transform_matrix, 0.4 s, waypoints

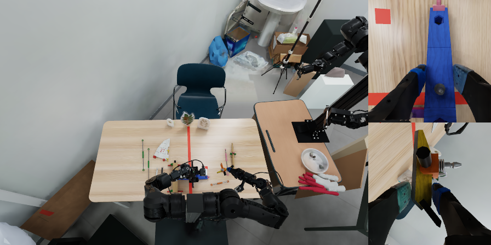R 217 -241 193, 55 72 -42, -8 55 83, 23. L 220 -66 29, 0 -44 -90, -100 3 -1, 30. Camera -97 46 1329, 49 -3 -87, -4 -100 1
right matrix: -0.833 -0.078 0.547 0.217 0.422 0.549 0.721 -0.241 -0.357 0.832 -0.425 0.193; gripper: 0.023
left matrix: -0.029 -1.000 -0.002 0.220 -0.898 0.027 -0.440 -0.066 0.440 -0.011 -0.898 0.029; gripper: 0.030

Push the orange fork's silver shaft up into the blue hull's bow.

right matrix: -0.827 -0.078 0.557 0.220 0.431 0.550 0.715 -0.244 -0.362 0.831 -0.421 0.195; gripper: 0.000
left matrix: 0.031 -0.999 0.045 0.232 -0.732 -0.054 -0.680 -0.078 0.681 -0.011 -0.732 0.076; gripper: 0.000
